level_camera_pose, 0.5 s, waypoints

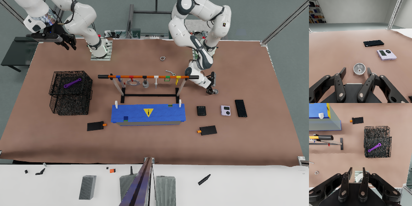R -501 612 551, 0 100 1, -100 0 2, 40. L 532 1002 458, 80 58 -14, -18 1 -98, 75. Camera 1050, 0 95 31, 100 0 0
R375653388500600501400500502040 L633751365580558486482501402075

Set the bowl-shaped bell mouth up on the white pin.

L636755362581557484481500402076
